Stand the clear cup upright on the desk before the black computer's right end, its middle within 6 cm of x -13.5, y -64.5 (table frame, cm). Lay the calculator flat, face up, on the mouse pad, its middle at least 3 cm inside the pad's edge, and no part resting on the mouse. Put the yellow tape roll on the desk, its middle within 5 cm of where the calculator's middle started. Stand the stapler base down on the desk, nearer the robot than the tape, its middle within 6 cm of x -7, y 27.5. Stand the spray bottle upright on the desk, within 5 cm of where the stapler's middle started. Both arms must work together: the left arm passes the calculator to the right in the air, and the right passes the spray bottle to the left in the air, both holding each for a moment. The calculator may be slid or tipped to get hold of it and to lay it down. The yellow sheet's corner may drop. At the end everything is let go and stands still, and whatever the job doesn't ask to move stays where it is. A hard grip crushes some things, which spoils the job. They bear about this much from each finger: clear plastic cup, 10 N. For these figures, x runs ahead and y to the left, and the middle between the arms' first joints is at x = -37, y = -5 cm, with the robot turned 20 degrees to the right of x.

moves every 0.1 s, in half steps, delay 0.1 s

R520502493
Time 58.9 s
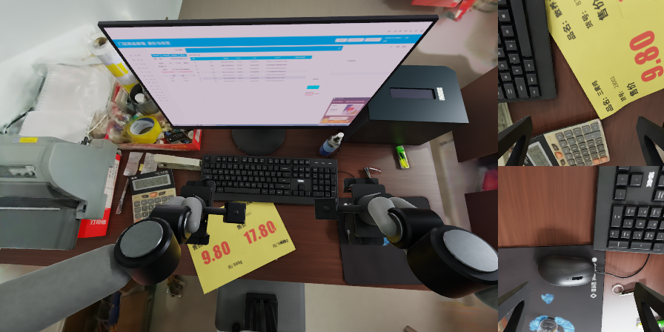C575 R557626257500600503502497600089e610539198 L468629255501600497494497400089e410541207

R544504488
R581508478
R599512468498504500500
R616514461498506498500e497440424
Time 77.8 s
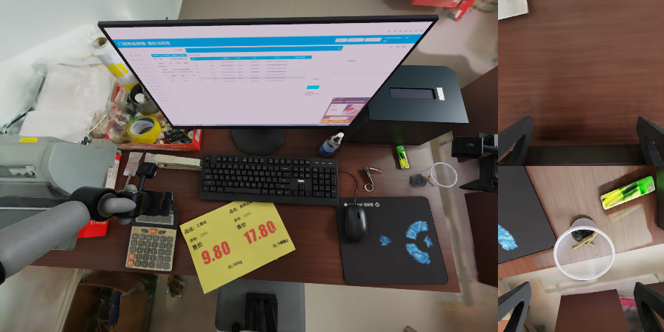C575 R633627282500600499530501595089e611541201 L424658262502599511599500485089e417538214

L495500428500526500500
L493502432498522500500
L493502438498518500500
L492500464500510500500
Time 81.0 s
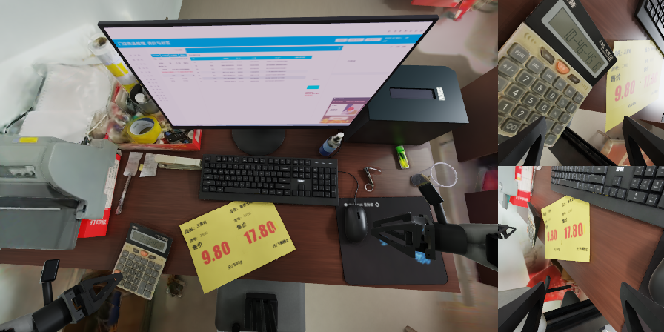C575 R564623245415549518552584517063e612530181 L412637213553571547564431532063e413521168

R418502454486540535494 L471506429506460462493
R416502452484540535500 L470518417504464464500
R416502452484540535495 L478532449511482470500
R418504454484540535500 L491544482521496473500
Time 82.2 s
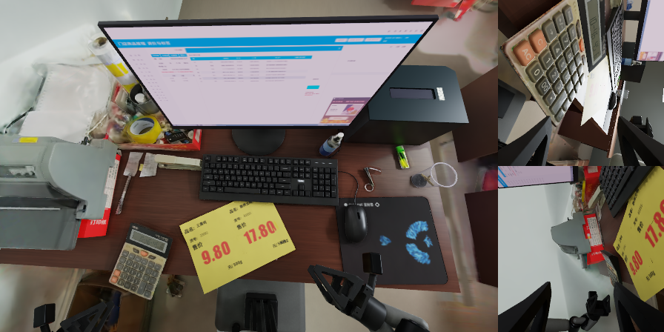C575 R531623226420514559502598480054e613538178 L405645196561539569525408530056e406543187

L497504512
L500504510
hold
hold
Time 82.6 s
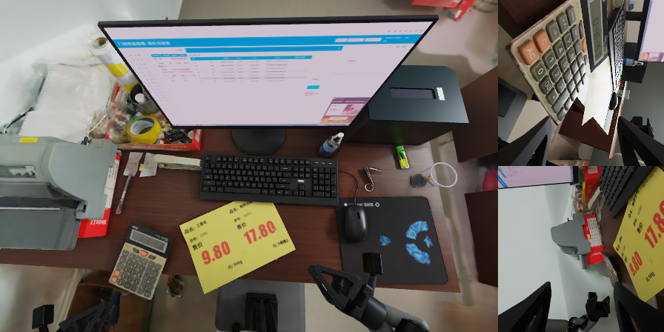C575 R531623226420514559502598480054e613538178 L405645198560539570525408529056e406543187

hold
hold
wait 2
L500520500
L502540502
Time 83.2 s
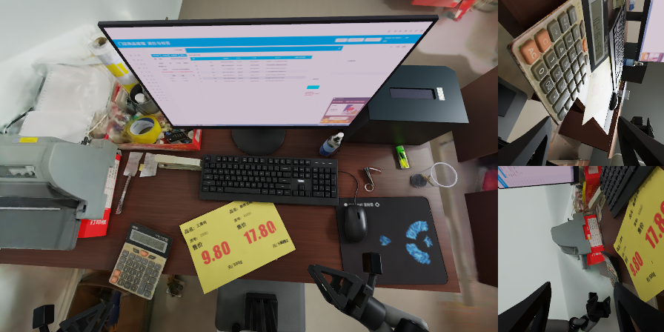C575 R531623226420514559502598481054e613538178 L405646198560539570525408530056e406546188

L506558504
L506564504504500502500
L513554511
L523542515
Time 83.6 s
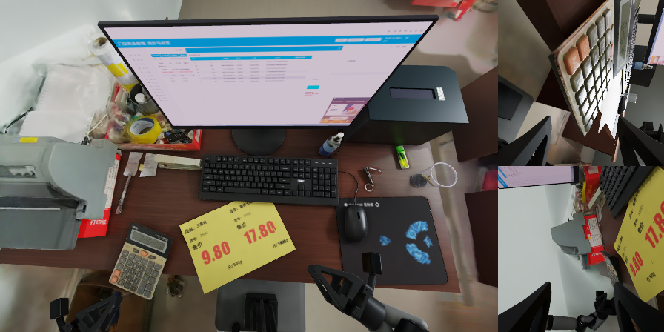C575 R531623226420514559502598481054e613538178 L406658199559539570525408530056e405554190

L525522527e494506492
L524510535e489488488
L525500519
L516500501494502502500
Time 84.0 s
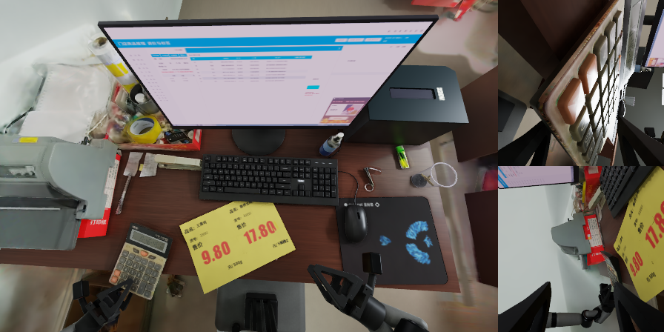C575 R531623226420514559502598481054e613538178 L412662207560537571525407528056e405556190

L508498508498502502460
L504496508502500500460
L498498498500500502460
L496500496500500502472
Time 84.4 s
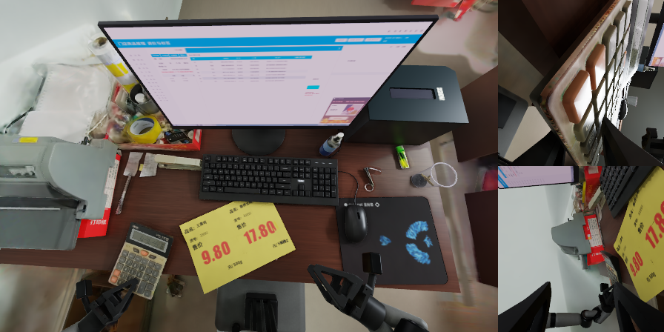C575 R531623226420514559502598481054e613538178 L413661208560537571524407528029e405555190

L498500496498500502473
L498500496498502502473
L504482498
L508464500
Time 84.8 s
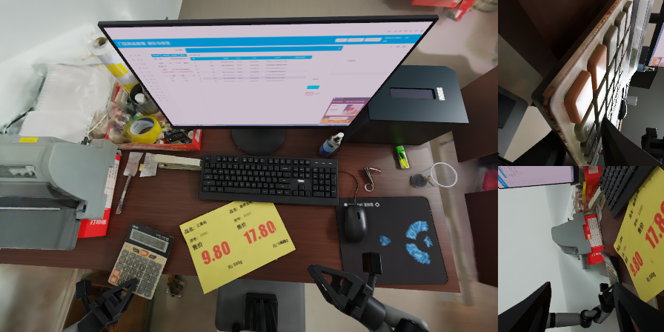C575 R531623226420514559502598481054e613538178 L414660208560538570525408529028e405552189

L514442503
L514434507500500502477
L516428509502500502480
L514428507500500500483
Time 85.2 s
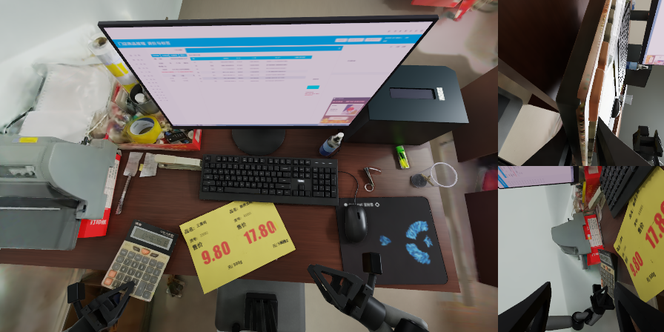C575 R531623226420514559502598481054e613538178 L418648210560538571526408528015e405540187

L512436505500500500486
L510440510502500500487
L504464510504500500487
L502482504
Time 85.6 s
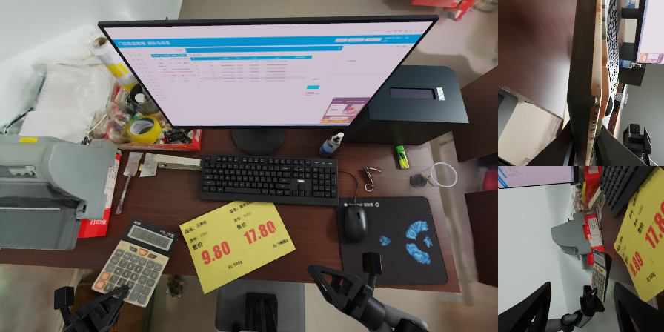C575 R531623226420514559502598481054e613538178 L420638210560540570526408530014e407530183

L502494502
L500494502
L500494502
L500494504
L500494504
L500494502
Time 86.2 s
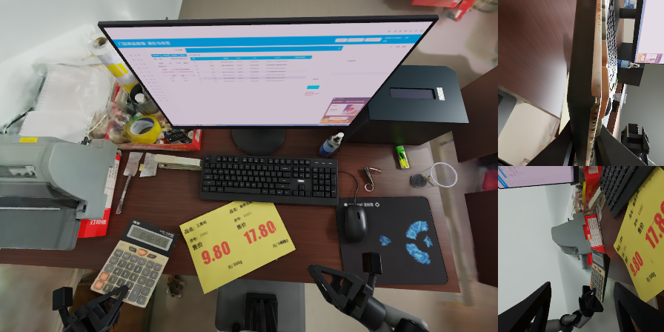C575 R531623226420514559502598481054e613538178 L420638210560539570526408529014e408529183

L500496502
hold
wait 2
L520490505502502498490
L541480512504506496490
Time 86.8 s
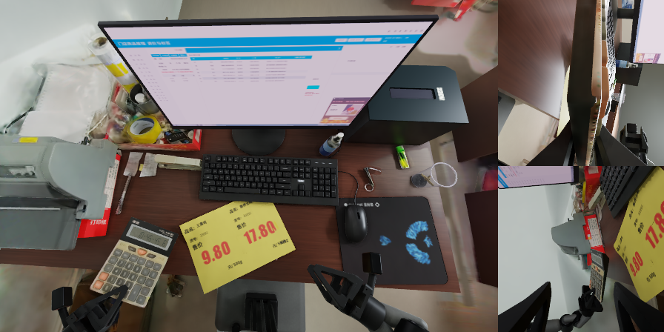C575 R531623226420514559502598481054e613538178 L421637210561538570525407528014e408528182

L573468523506510494490
L591462530508512492490
L608462533508512490490
L610468533506512490490
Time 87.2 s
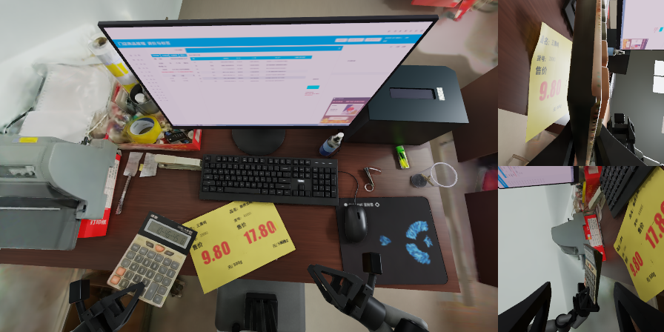C575 R531623226420514559502598481054e613538178 L439630215569530566520405522014e409524180

L615478531503512488490
L617486529501512486490
L621494527501512484490
L629494528501512482490
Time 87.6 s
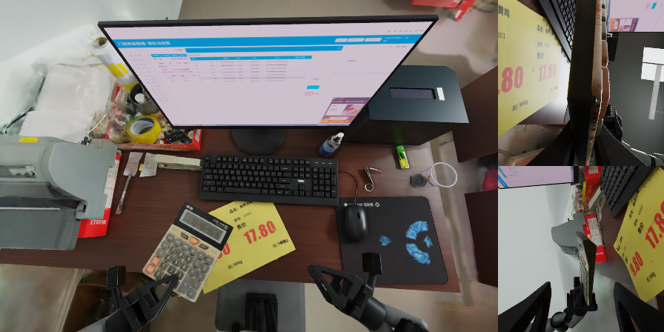C575 R531623226420514559502598481054e613538178 L462626221576522561513403519014e409526180

L629494526499512482490
L629494524499512482490
L625494523499510484490
L623492525497510484490
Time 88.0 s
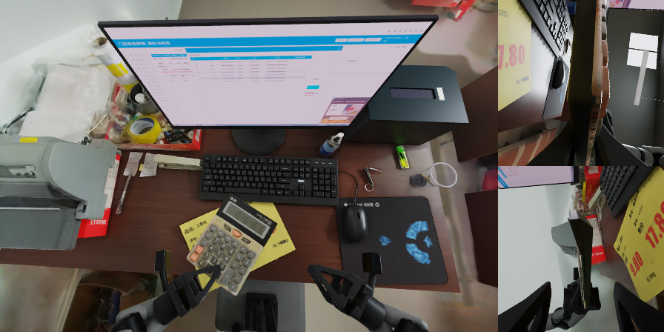C575 R531623226420514559502598481054e613538178 L486625226582513555504402518014e406537186

L601492522499508486490
L577492519501506488490
L540498510500504494490
L518498507
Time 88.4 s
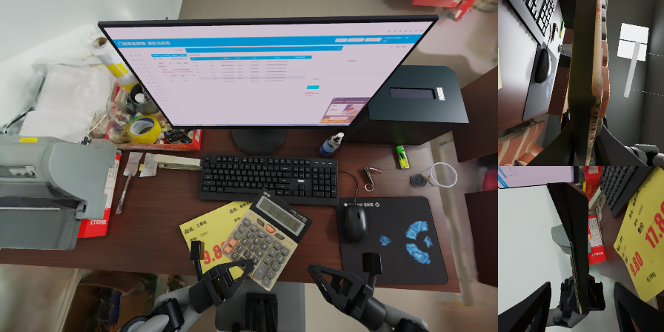C575 R531623226420514559502598481054e613538178 L501624228586507551497402518014e406547192

L506500504
L506498504
L506498504
L506498504
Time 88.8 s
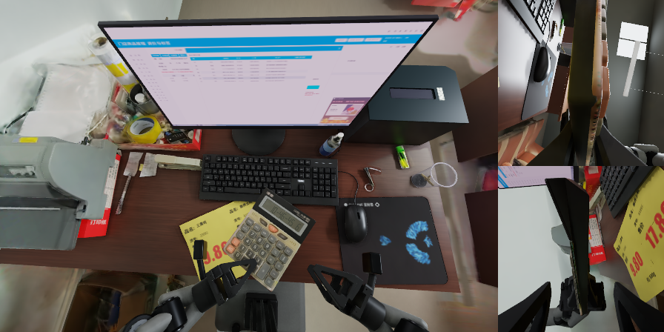C575 R531623226420514559502598481054e613538178 L501624228586508551498402519014e406548192

L504498502
hold
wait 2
R483502513
R465504526502500498500
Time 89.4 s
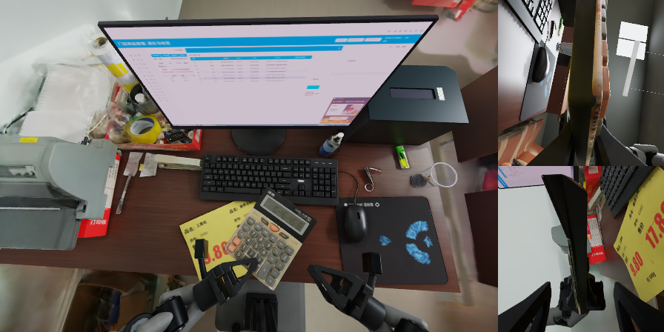C575 R530623227421513559502598481054e613540179 L501623229586507551497402518014e406548193

R455504530500498498494
R463504526500500500494
R473508521
R481508513
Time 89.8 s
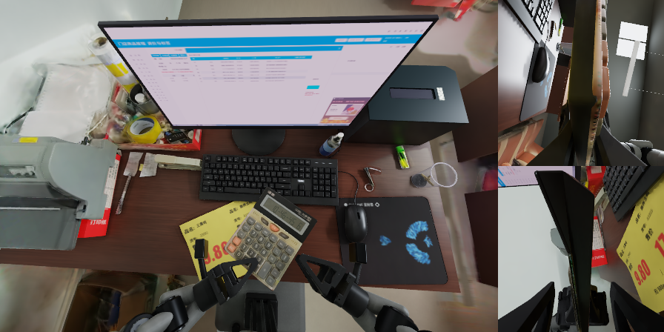C575 R523623232420513559503598482048e613546182 L501623229586507551497402518014e406548193

R484506511
R488506511
R488506511
R490506508
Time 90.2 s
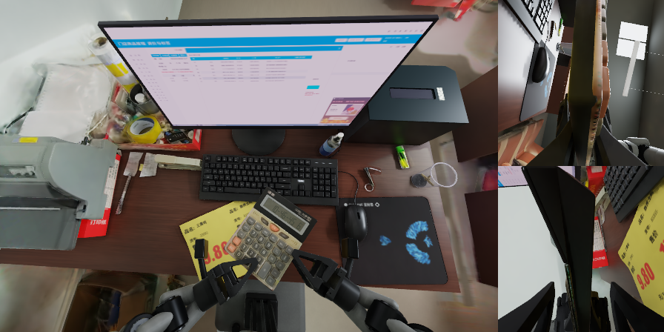C575 R520624234420513559502598482048e613549184 L501623229586507551497402518014e406548193

R490506506
R490506508
R490506510
R494506506
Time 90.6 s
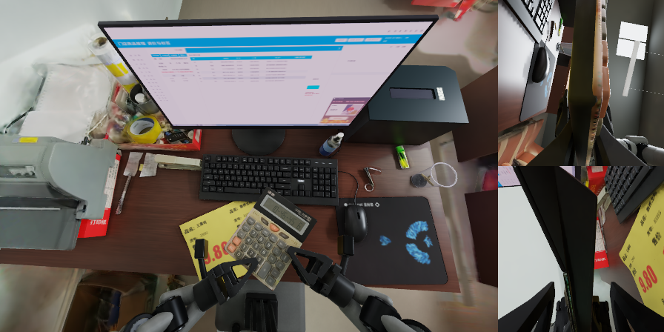C575 R518624235420513559502598482048e613551186 L501623229586507551497402518014e406548193

R500506502498500498460
R502506500498500498460e496494506
R502506500498500498467
R500500502500498498480
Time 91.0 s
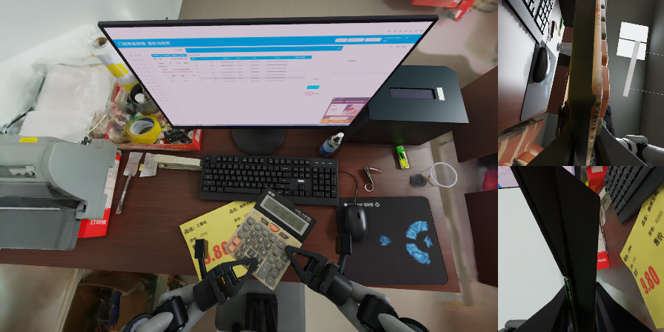C575 R517624236421513559502598481021e613552186 L501624229586508551498402519014e406548193

R500500502500498500480
R502502502500500498480
hold
hold
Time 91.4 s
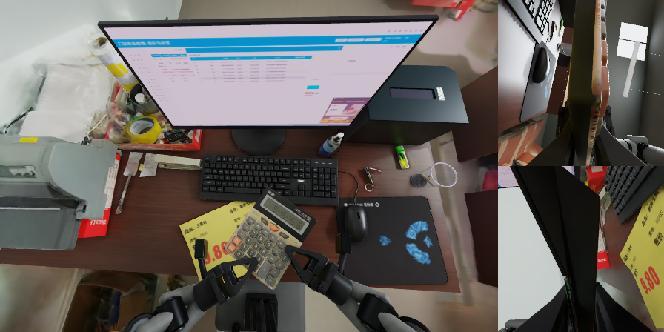C575 R517624236420513559502598481021e613551187 L501623229586507551498402518014e406548193

hold
hold
L500502500498500500537
L500502500498500500537
L500500498500500500530
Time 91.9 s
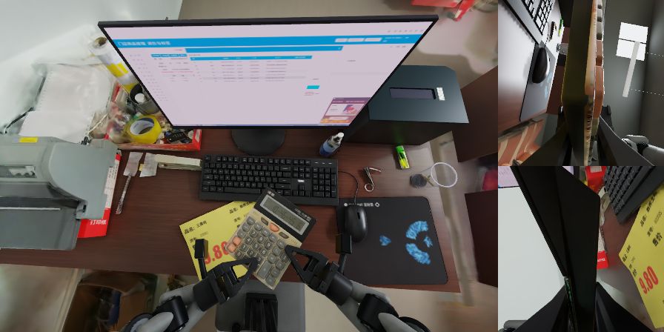C575 R517625235421515559504598480021e613551187 L502623229586507551497402518040e406548193

R498496502 L500502498500500500510
R498494502
R498494502
R498494502
R508494494 L479498487
R519492485 L457496476
